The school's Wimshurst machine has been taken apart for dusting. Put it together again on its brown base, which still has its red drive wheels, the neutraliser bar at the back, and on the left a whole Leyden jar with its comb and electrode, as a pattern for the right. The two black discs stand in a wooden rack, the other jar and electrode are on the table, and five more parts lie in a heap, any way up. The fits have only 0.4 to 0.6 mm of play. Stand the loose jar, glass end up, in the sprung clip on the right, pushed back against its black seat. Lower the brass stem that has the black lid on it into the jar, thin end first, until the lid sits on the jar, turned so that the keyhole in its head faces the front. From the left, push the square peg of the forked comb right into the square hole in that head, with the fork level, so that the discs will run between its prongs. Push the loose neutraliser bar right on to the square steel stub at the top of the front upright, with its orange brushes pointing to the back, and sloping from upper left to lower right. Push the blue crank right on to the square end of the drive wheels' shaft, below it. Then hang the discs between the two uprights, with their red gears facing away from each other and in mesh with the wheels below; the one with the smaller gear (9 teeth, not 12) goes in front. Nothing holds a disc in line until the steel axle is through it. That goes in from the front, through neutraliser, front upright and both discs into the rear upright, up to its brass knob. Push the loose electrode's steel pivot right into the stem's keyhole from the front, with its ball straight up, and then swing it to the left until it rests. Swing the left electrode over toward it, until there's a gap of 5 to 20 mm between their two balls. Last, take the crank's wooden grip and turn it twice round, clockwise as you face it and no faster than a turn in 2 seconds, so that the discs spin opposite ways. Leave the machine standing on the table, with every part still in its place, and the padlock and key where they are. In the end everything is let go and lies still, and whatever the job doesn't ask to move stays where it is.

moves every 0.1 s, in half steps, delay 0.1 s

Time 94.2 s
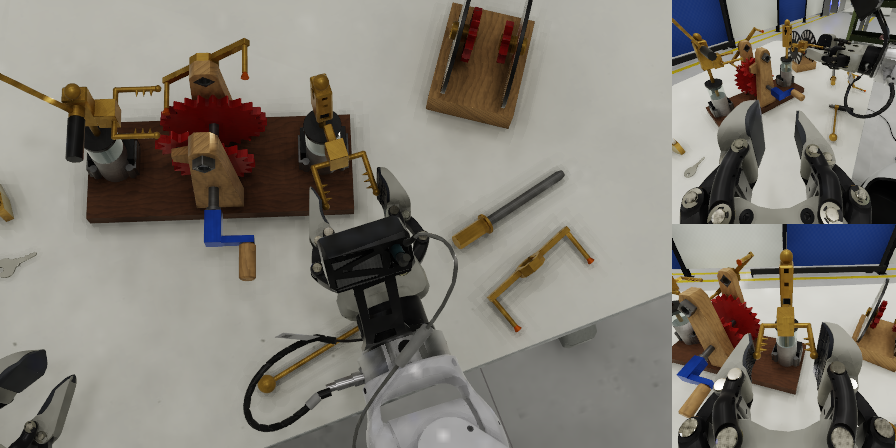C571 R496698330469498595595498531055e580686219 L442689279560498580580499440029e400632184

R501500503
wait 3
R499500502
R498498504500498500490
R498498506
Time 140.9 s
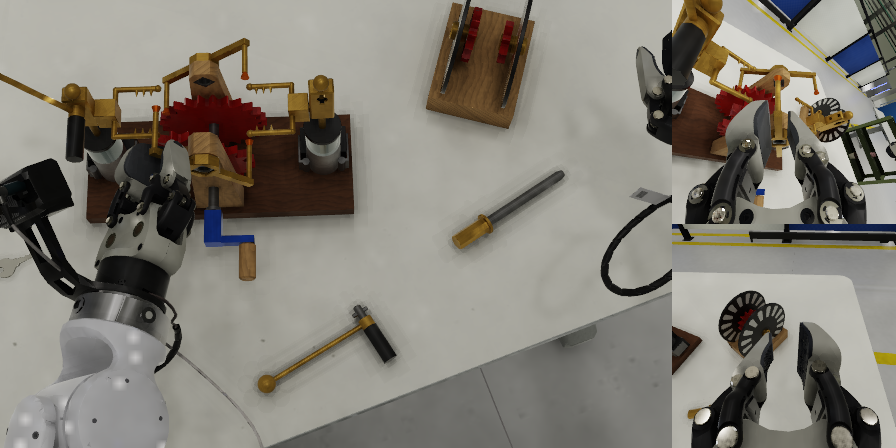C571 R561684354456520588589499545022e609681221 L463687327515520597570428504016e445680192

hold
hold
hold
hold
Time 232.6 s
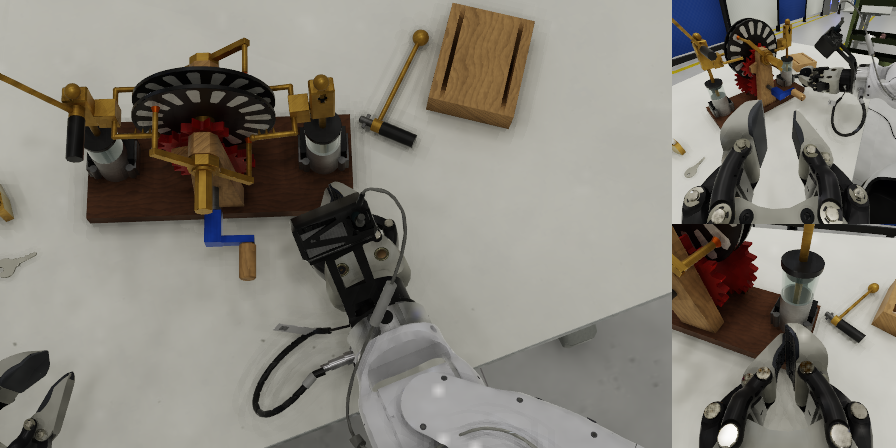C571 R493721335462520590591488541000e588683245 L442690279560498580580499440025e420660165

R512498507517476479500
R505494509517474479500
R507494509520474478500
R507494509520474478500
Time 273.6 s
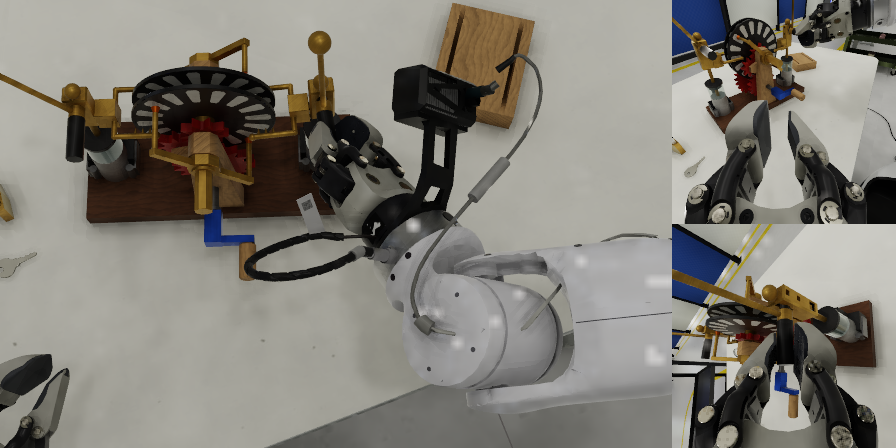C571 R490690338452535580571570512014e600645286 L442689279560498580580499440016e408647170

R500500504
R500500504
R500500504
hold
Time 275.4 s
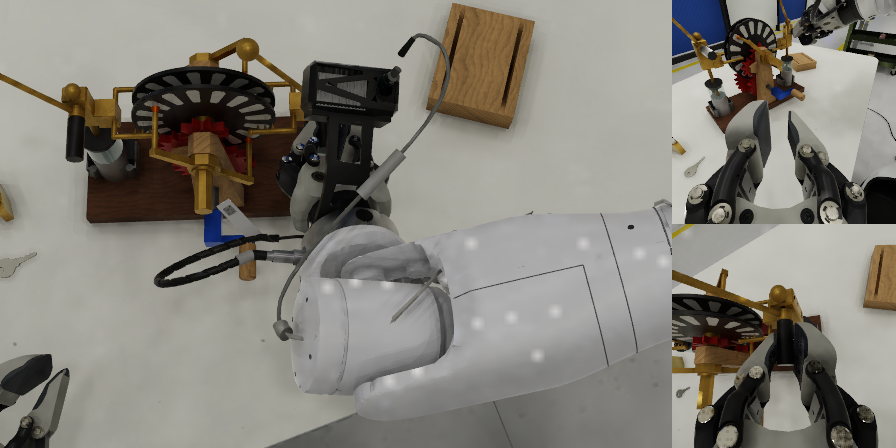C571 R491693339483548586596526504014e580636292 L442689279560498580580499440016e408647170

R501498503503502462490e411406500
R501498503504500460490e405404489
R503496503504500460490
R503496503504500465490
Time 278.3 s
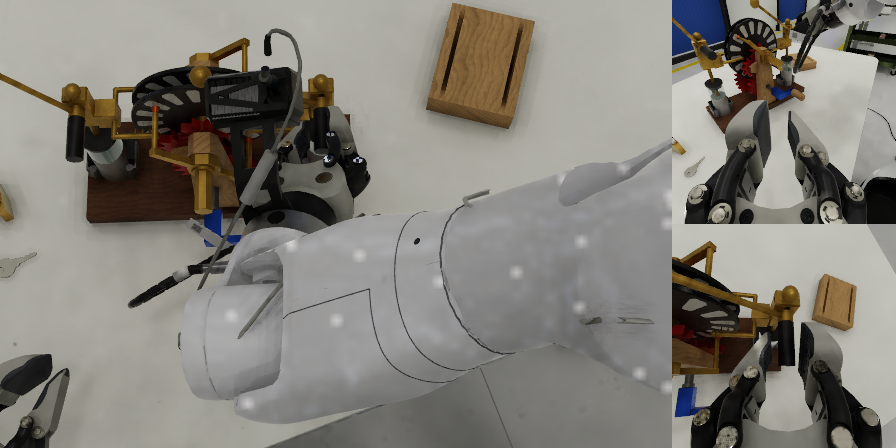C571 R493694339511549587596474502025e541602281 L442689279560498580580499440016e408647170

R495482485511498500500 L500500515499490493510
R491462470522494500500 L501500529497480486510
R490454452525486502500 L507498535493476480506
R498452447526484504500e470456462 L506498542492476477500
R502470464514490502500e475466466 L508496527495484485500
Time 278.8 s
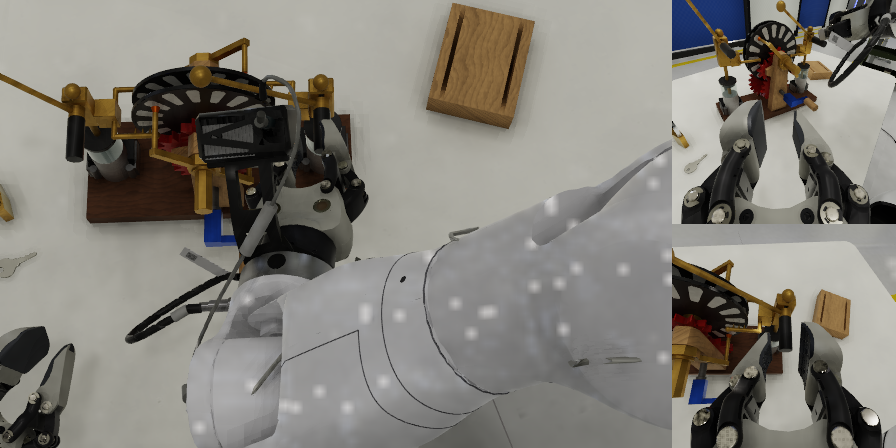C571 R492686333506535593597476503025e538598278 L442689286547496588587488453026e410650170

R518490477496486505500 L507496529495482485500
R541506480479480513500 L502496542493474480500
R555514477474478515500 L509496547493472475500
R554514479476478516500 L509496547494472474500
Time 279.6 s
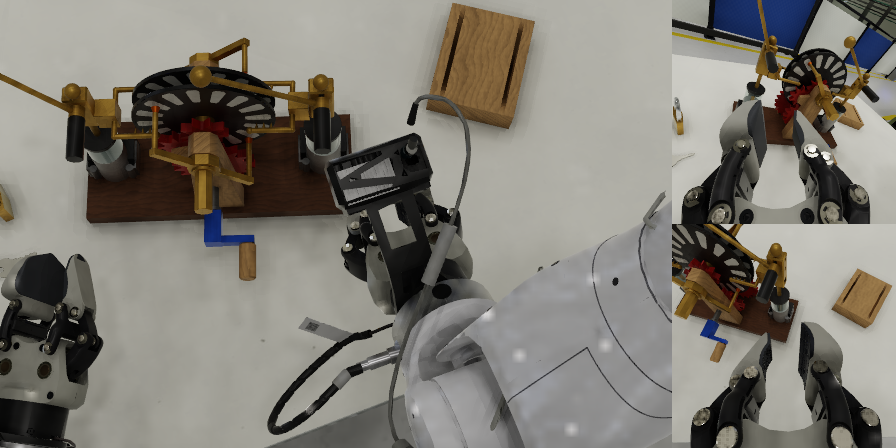C571 R503688322466548581592499538025e558584284 L444688303509499600591459491026e422664173

R540514486505470513500e547516522 L509490562497480481500
R541512491510472513500e538526522 L510490569499490487500
R527514492503486508500 L501494544500494494500
R526514496507486505500 L502494516
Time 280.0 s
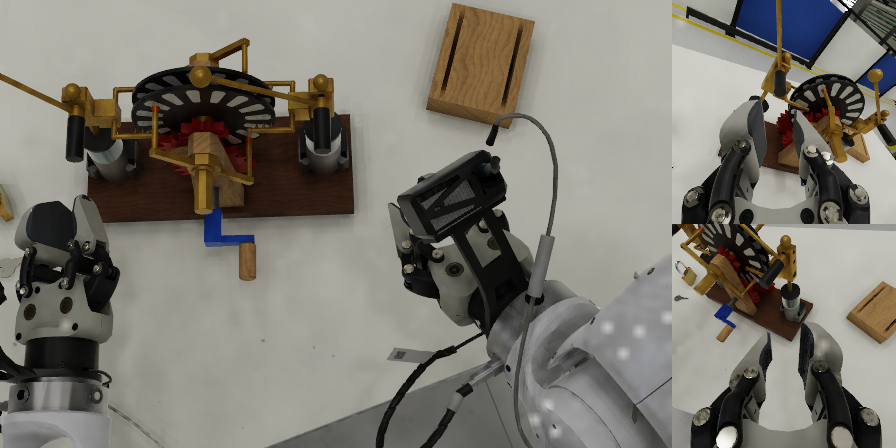C571 R509688319445539574582506558025e566586288 L445687315496501600586449504026e429672181

R517506490514474512500
R532514492514472512500
R532516492514472512500e552550526
R531516493514472512500e569554527
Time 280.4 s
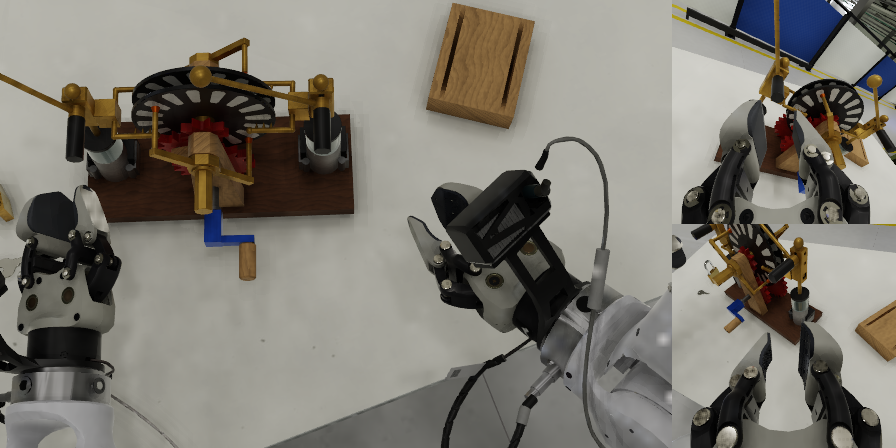C571 R511688316428526564568507573025e568592291 L445687316495501600586448505026e430673182

R534514497514476514500
R530512495514474514500
R525514493514474514500e552548511
R519512497508484508500e562534506
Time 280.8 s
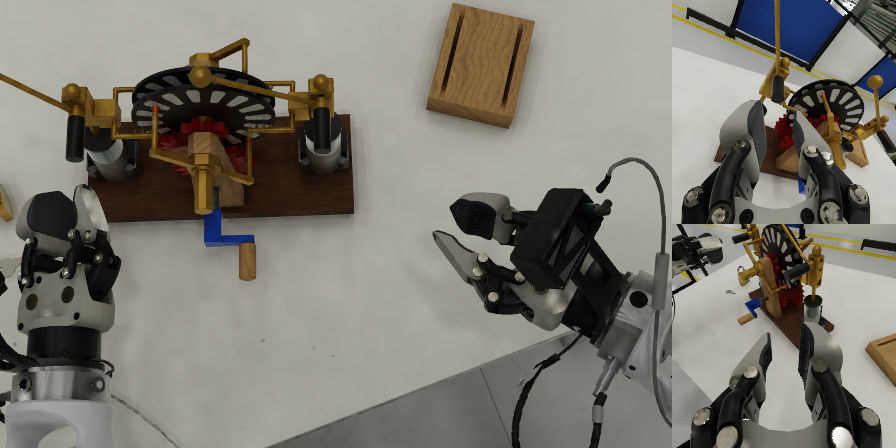C571 R516689313413511548549505587025e577601294 L445687316495501600585448505026e430673182

R518508503506490507500
R512502496509484510500
R517508496510484508500e546532500
R514508497507490505500e555524497
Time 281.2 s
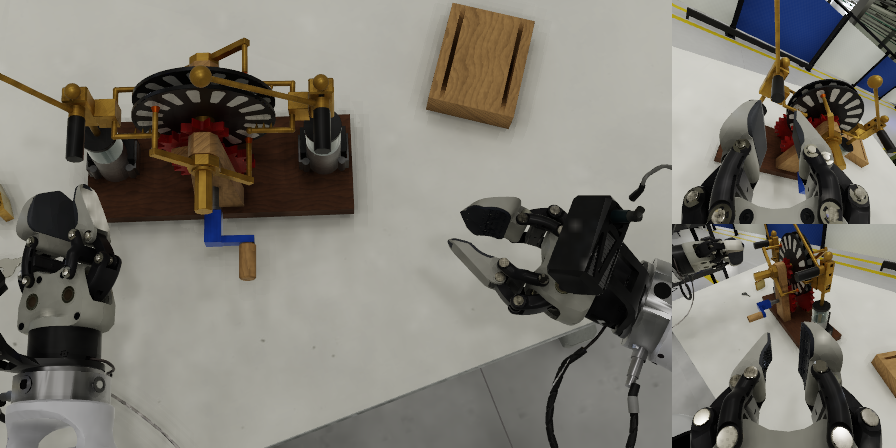C571 R518690312408503539540503592025e584607295 L445687316495501600585448505026e430673182

R513502501508492508500
R510502496509484510500
R510506498505490504500e539520495
R506506500e537510494
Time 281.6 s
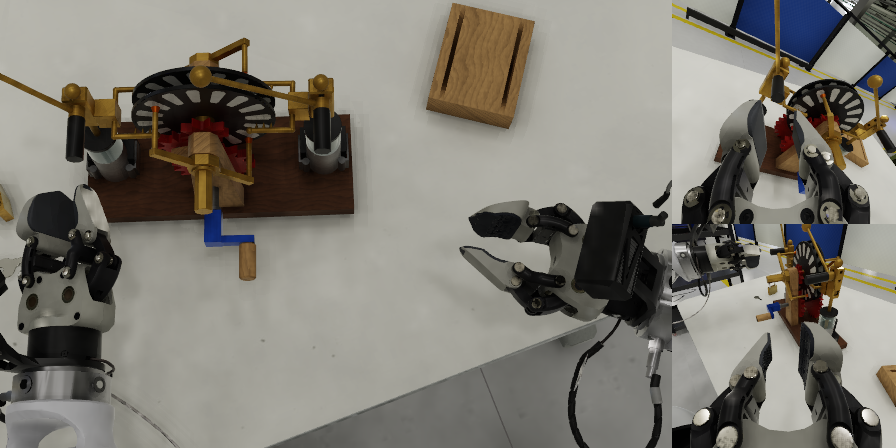C571 R521691310404497528528499596025e592612295 L445687316495501600585448505026e430673182

R503496503
hold
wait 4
L499502517499502502500
L500502532
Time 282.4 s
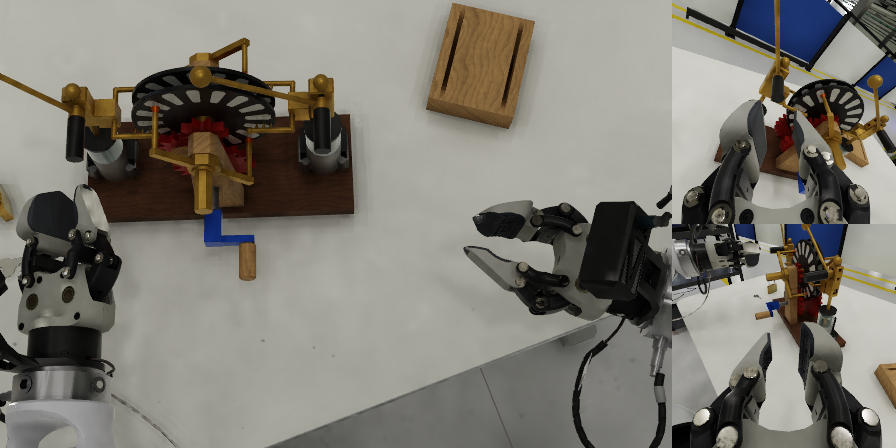C571 R521691311404496529529498596025e596613294 L445687317496501600586448504026e430673183

L497498527
L499496523
L500500522
L500498522
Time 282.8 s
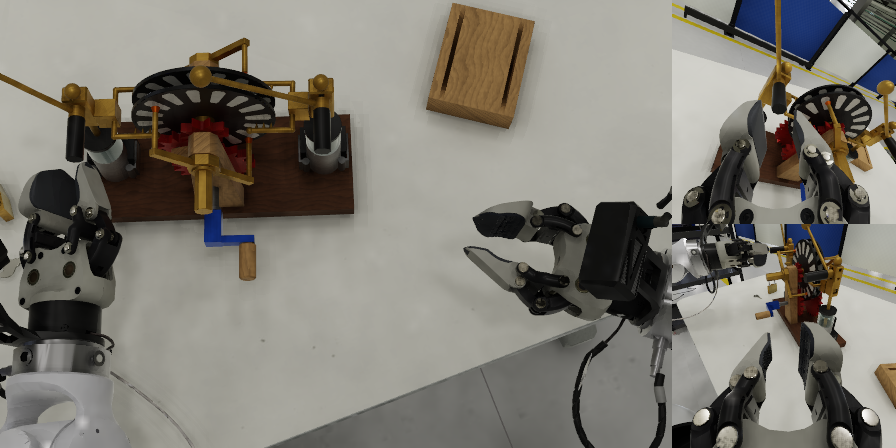C571 R521691311404496529529498596025e596613294 L444687322496501600586449504026e430673187

L500498515
L501498513
L500498515
L500498515
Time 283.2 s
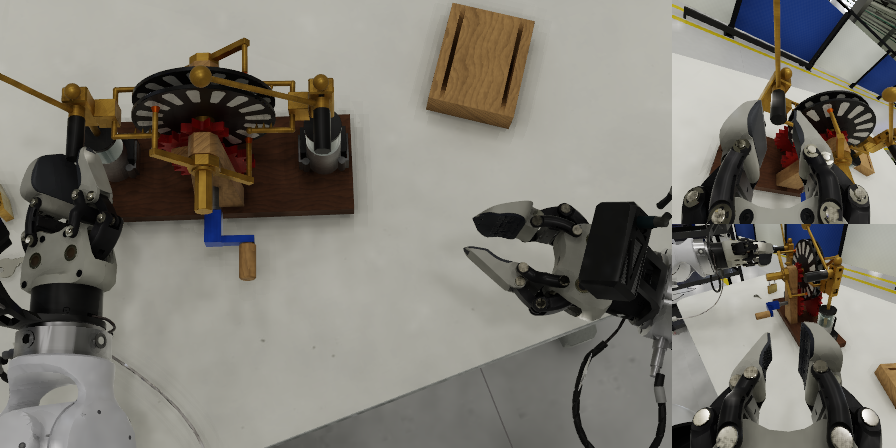C571 R521691311404496529529498596025e596613294 L444687325496501600586449504026e431674190

L498498514
L499500508
hold
hold
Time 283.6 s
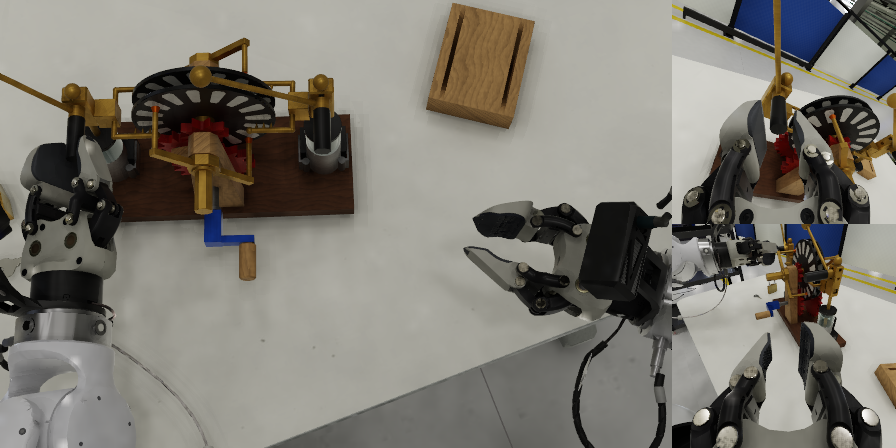C571 R521691311404496529529498596025e596613294 L444687328496501600586449504026e432674193

hold
L500498500501498503474
L500498500501498503474
L502500501500500500485
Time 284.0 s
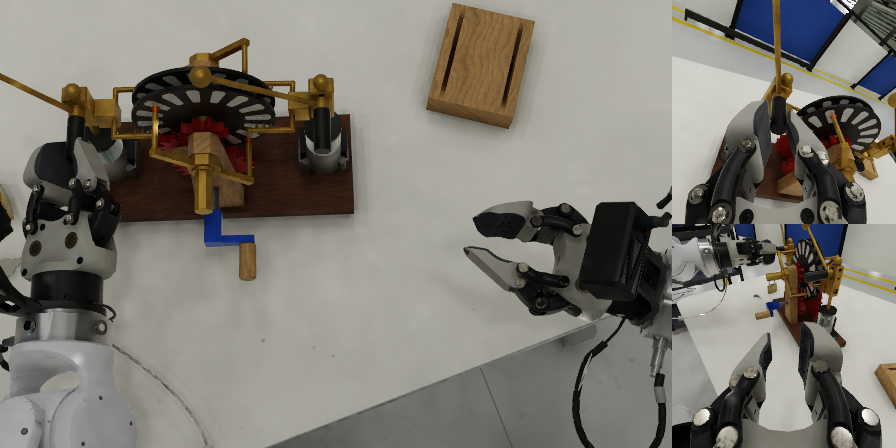C571 R521691311404496529529498596025e596613294 L444687328495501600586450504016e432674193

L502500501500500500485
L502500501500500500485
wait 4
L501500498499500517490
L501500498500500532490
L501500498497500538490
L501500498497500538490
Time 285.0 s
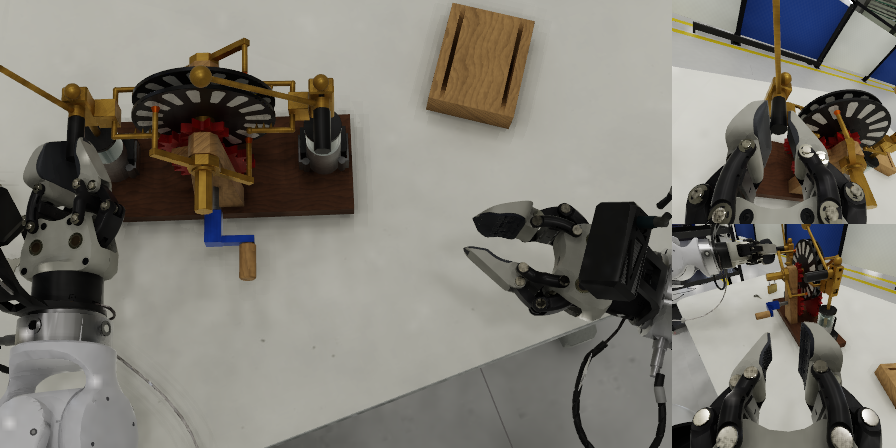C571 R521691311404496529529498596025e596613294 L444687328495501600593463505016e430673193

L503500499499502539490
L503500499499502539490
L501500498497500538490
L501500498498500536490
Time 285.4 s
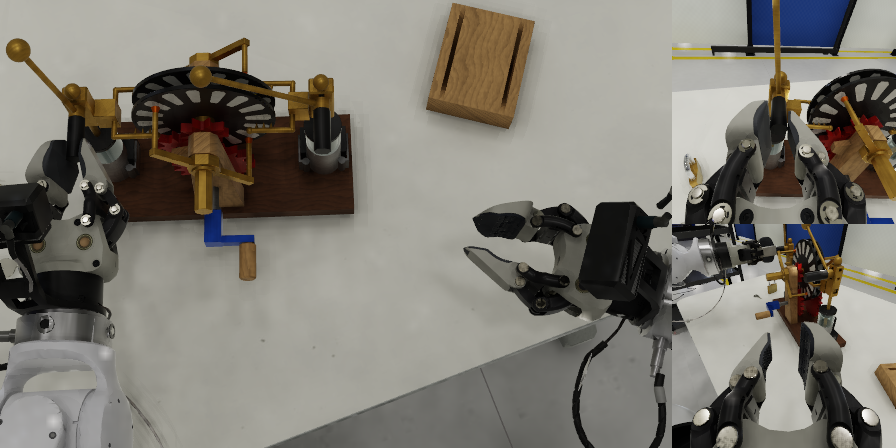C571 R521691311404496529529498596025e596613294 L445688328495501600599490505016e427671194

L501500498500500537490
L501500498499500539490
L501500498497500538490
L501500498497500538490
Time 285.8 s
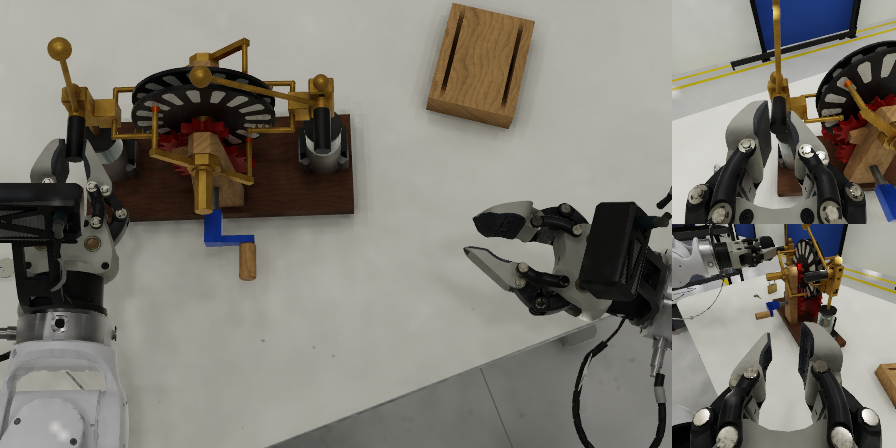C571 R521691311404496529529498596025e596613294 L445689328494500600599514506016e424669196

L501500498499502539490
L501500498499502539490
L501500498499500539490
L501500498498500536490
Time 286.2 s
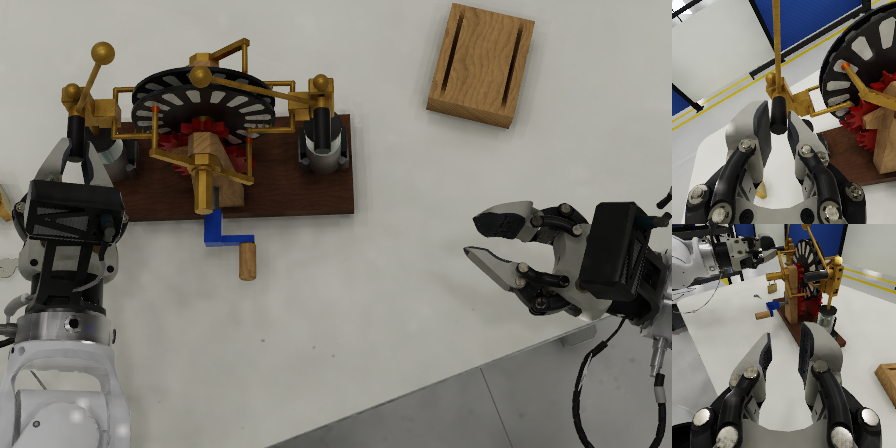C571 R521691311404496529529498596025e596613294 L445689328494500600590544505016e421665198

L501500498498500536490
L501500498499500539490
L501500498499500539490
L501500498498500536490
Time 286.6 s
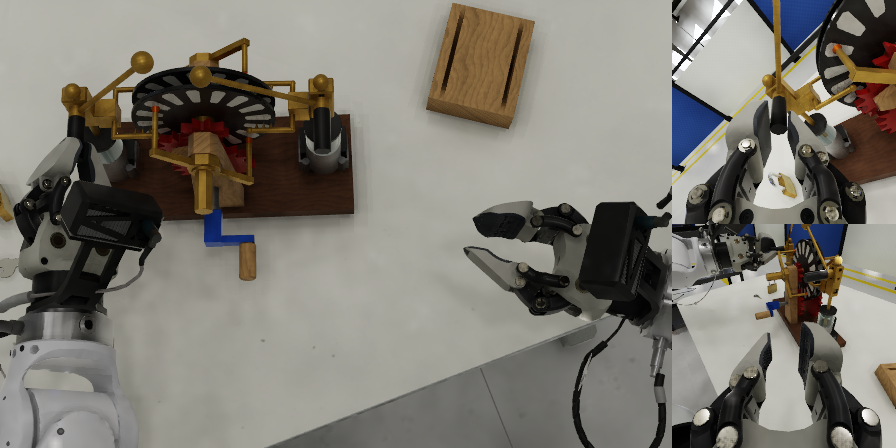C571 R521691311404496529529498596025e596613294 L444690328494500600574567505016e418663199

L501500498498502521490
L501500498500502506490
hold
hold
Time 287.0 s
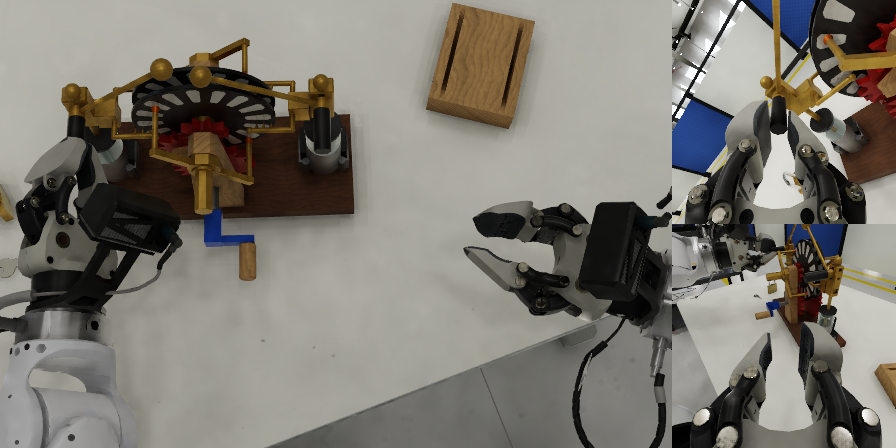C571 R521691311404496529529498596025e596613294 L444690328494500600566575504016e417661200

L500500500500500500514
L500500500500500500509
L500500500500500500507
hold
hold
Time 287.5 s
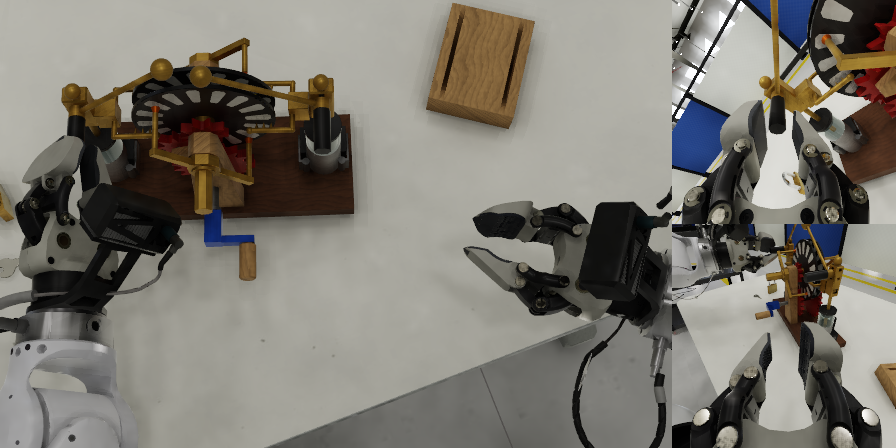C571 R521691311404496529529498596025e596611294 L444691327494500600566575504024e417661200

hold
R496480514497492492500 L501498477
R493460527496486483500 L502498453
R491440542498484478500e526406480 L517512438495498496500
R492438540497484475500e530406474 L529522436492496494500
R495440539500490485500 L533520447492496492500
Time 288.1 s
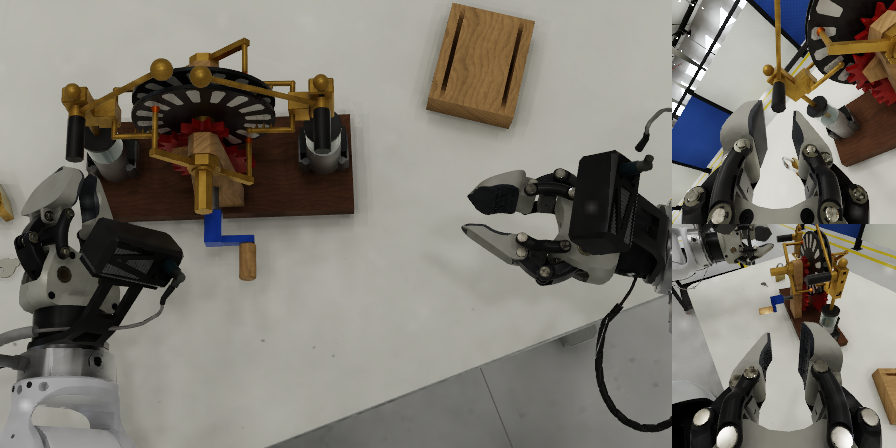C571 R520685315402511519519500598025e597599292 L446691319492501600567574504024e415660195

R495454528501490487500 L541524459491494490500
R495466522500490485500 L554530464488492486500
R494468524501492487500 L561530467486492486500
R498480516500496494500 L563528468487492484500
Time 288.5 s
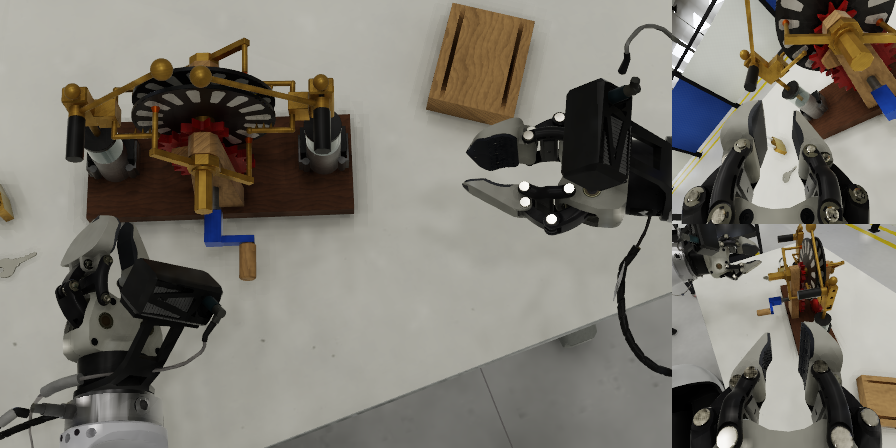C571 R520677319403521511512500599025e597588289 L454695310487509599571570503024e417662191

R501492507 L564528466487490484500
L561528467489492485500e543540485
L563526468489492485500e551542482
L560532464485488483500
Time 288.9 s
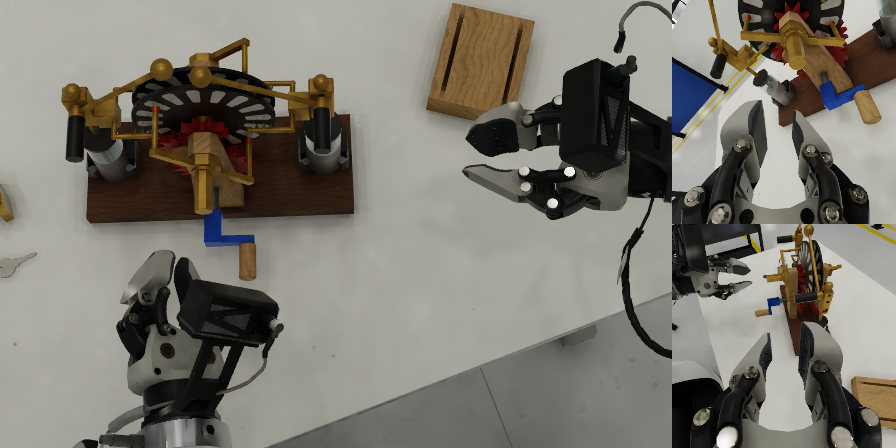C571 R520676321403523511511500599025e596585288 L465700304481519596577563503024e423668190

L561528467487490484500
L559526473489492485500
L551524476491492485500e553530483
L545518480492494488500e552528478
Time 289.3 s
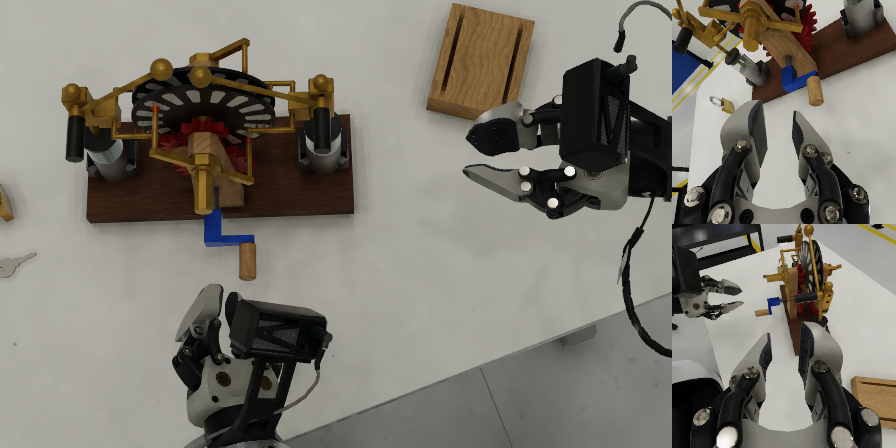C571 R520676321403523510511500599025e596585288 L476705298476529593583556504024e432674188

L534520482491494490500
L526516485494494493500
L513514499497496497500
L510514508
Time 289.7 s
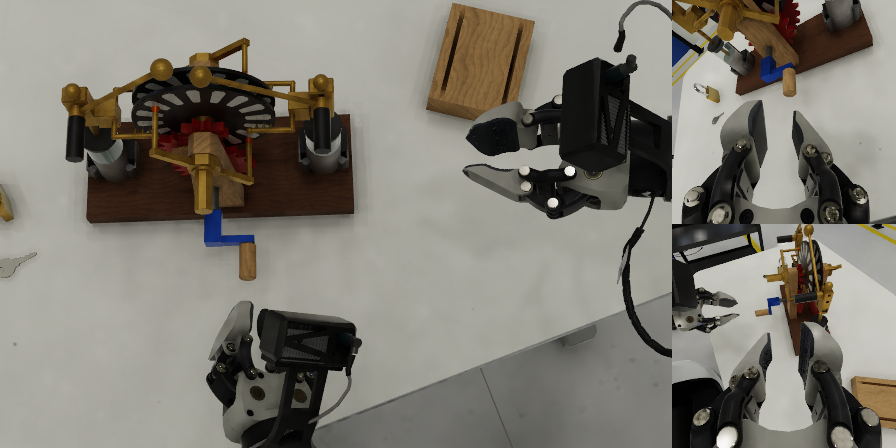C571 R520676321403523510511500599025e596585288 L482708296474534590585552505024e439678186

L504510512497500497500e524510495
L503506514e527510492
L501512509
L502514510497498497500
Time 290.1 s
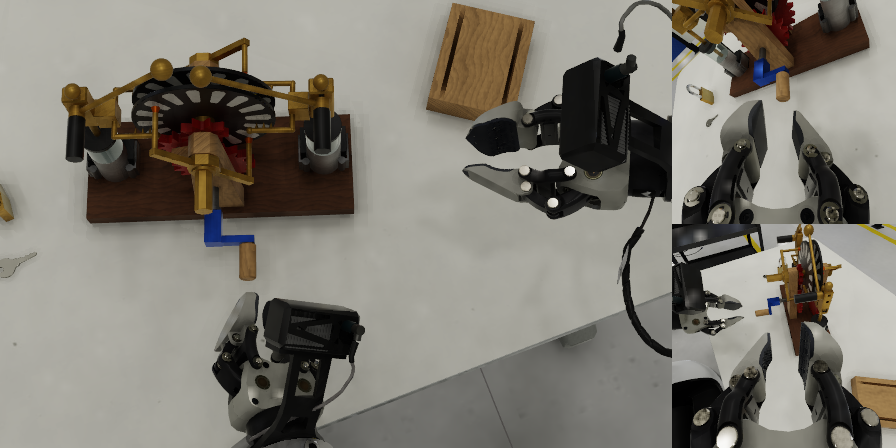C571 R520676321403523510511500599025e596585288 L483709298475535590586551504024e443680186

L501508507
L501500507
hold
hold
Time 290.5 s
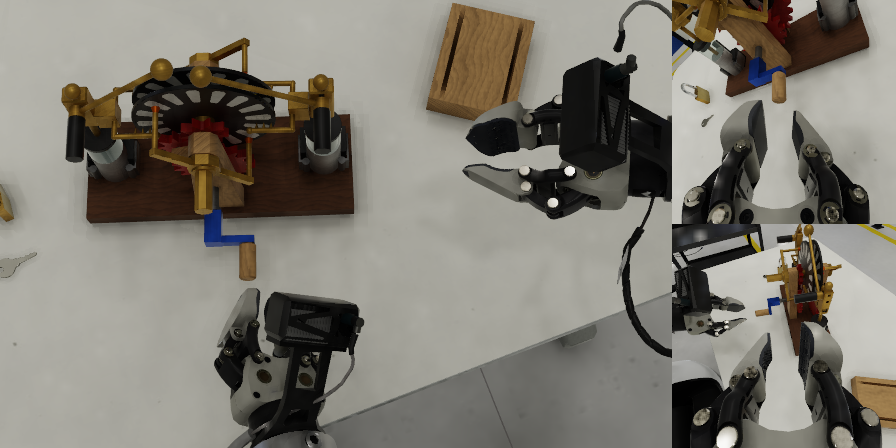C571 R520676321403523510511500599025e596585288 L483711299474536590586550504024e444680187

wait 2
L498506516500498500507
L494512530500496500507
L494506526
L495504522
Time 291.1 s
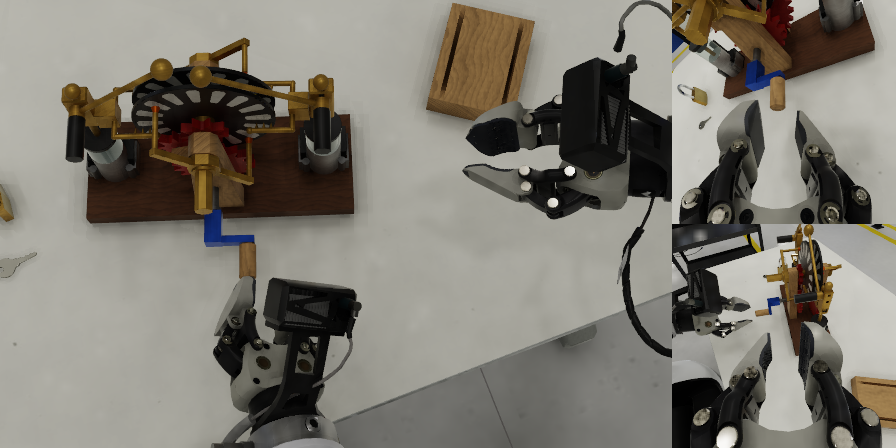C571 R520676321403523510511500599025e596585288 L482712303473537589586550506031e445681189

L496506520
L496506520
L498504514e513504501
L496502514e513504501
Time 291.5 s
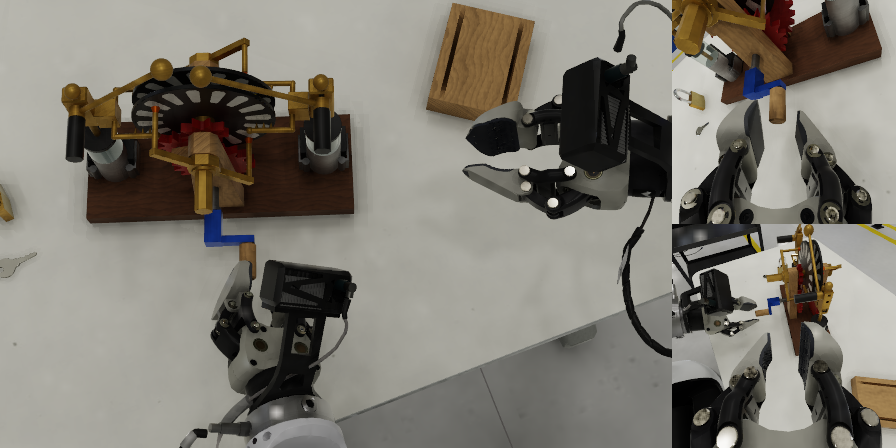C571 R520676321403523510511500599025e596585288 L481713307473537589586550506031e447681191

L497506512
L497508512
L497504512
L499500508
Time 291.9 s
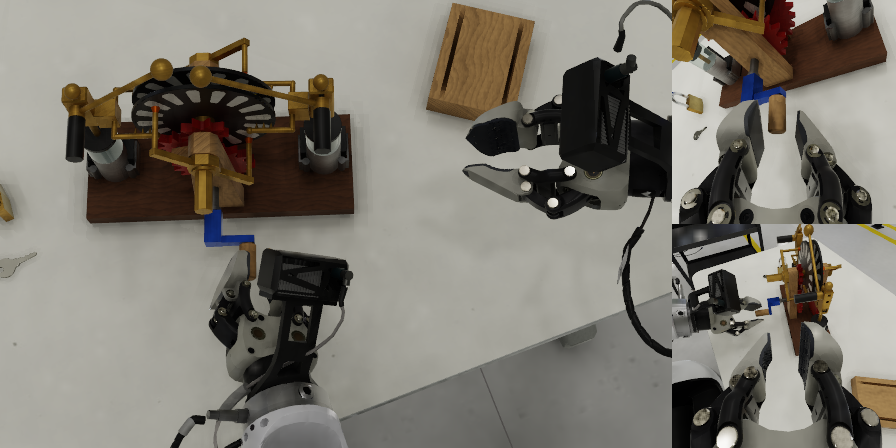C571 R520676321403523510511500599025e596585288 L481715309473537589586550506031e448681192

hold
hold
hold
L500500500501500498469
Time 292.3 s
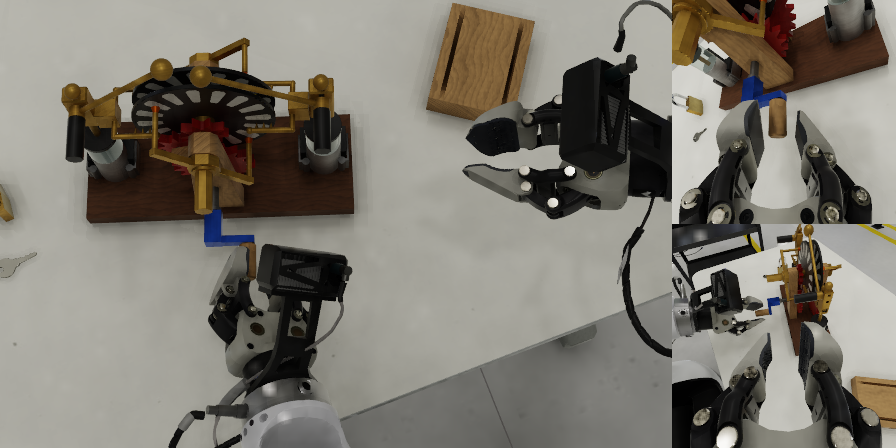C571 R520676321403523510511500599025e596585288 L481714310473537589586550506031e448681193

L500500500501500498469
L498502499500500500482
L499502497500500500485
L501502498500500500485
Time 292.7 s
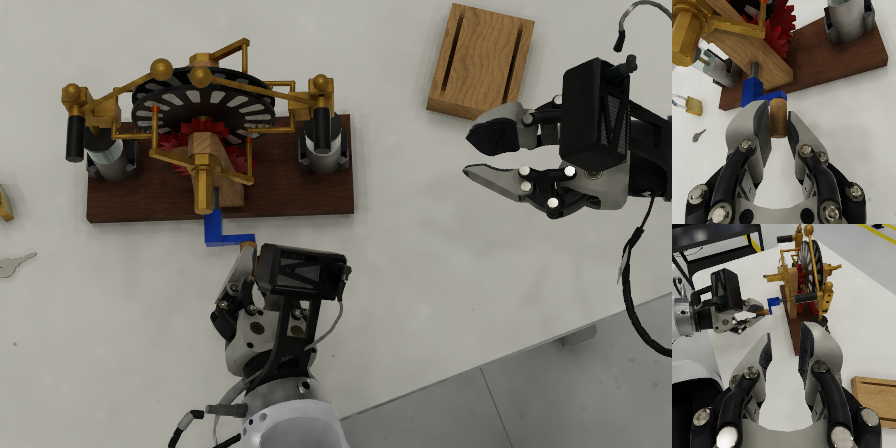C571 R520676321403523510511500599025e596585288 L481714310473536589587549506016e448681193

L500502500500500500485
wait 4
L500508500
L500516500
L494522500
L489528500
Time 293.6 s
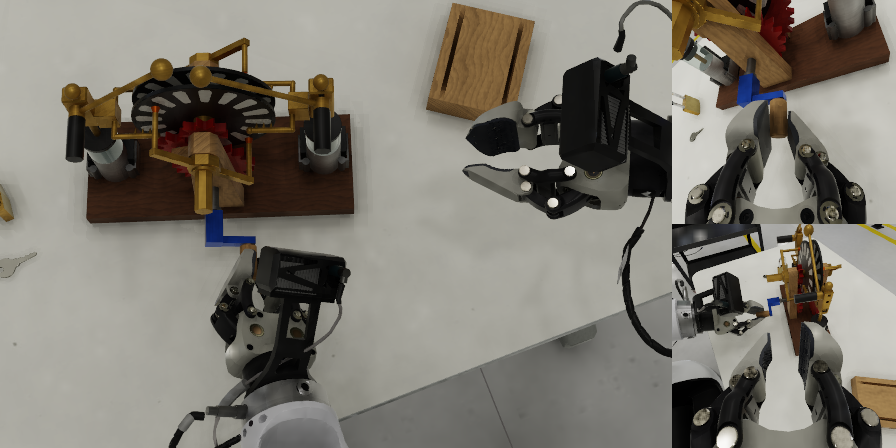C571 R520676321403523510511500599025e596585288 L480717310473536589587549506016e449682193

L478528500
L472526499
L466518499
L461512499
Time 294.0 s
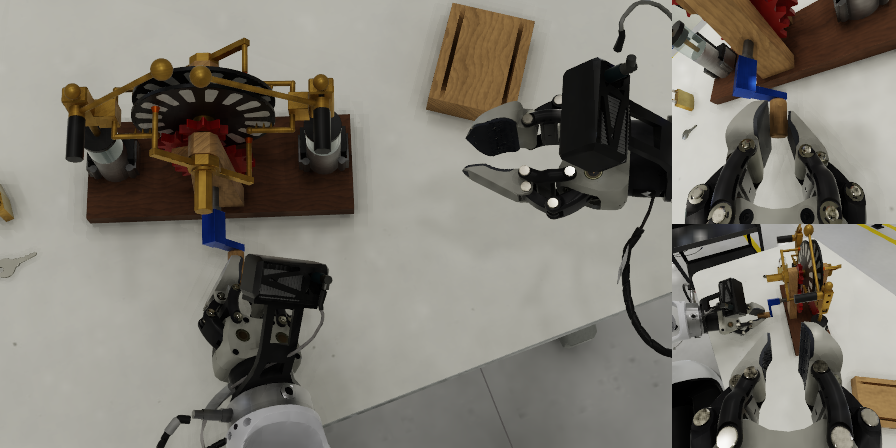C571 R520676321403523510511500599025e596585288 L476722310473536589587549506016e448681192

L460500498
L460492498
L464480498
L466474499
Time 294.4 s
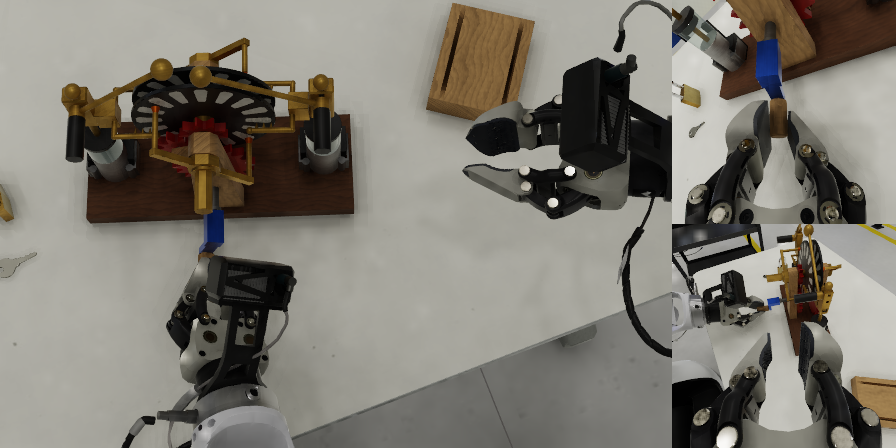C571 R520676321403523510511500599025e596585288 L469722310473537589587549506016e444680190

L477466499
L483460499
L494458500
L502456501
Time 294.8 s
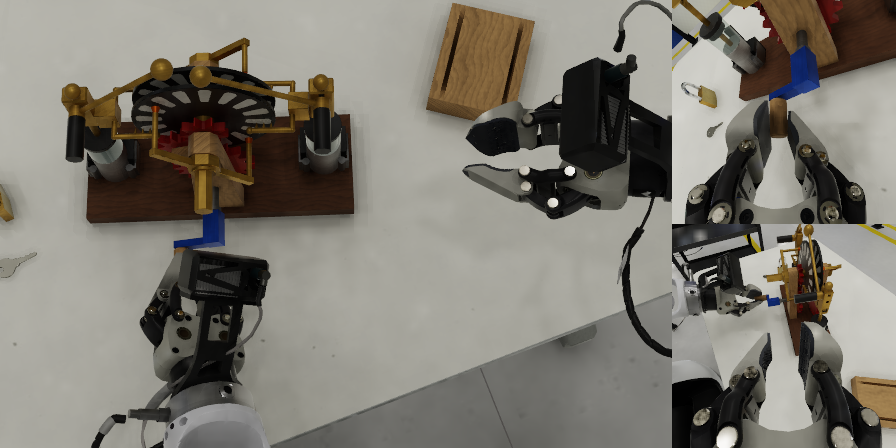C571 R520676321403523510511500599025e596585288 L465717309473537589587549506016e440678189

L514458504
L522460505
L533466505
L539472505e524510506
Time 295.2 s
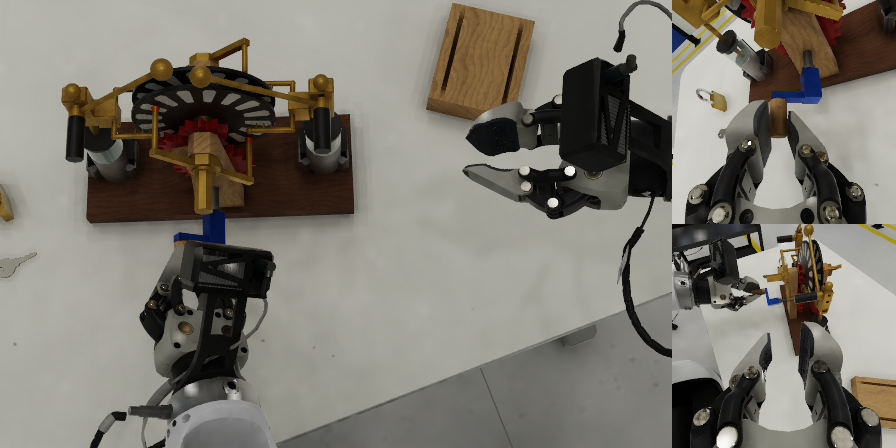C571 R520676321403523510511500599025e596585288 L466709309472537589586550506016e439678189

L547482507e529512508
L549492503
L544506503
L538516503
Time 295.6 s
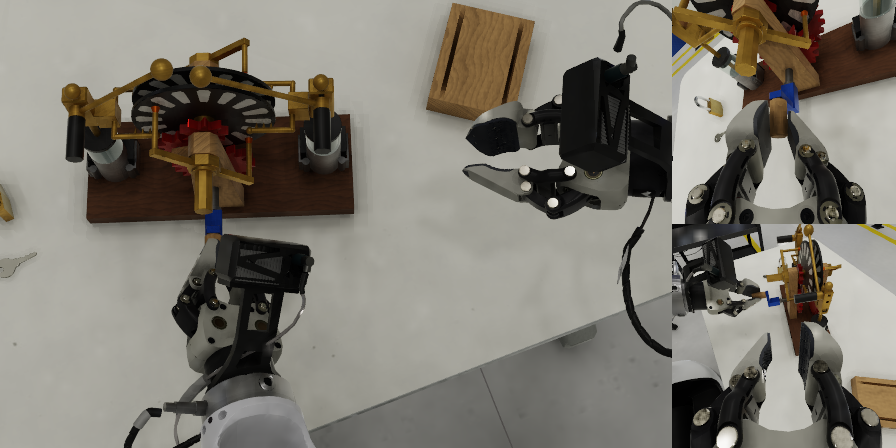C571 R520676321403523510511500599025e596585288 L473707310473536589587550506016e443680190

L532526502
L527532503
L514536502
L506536500
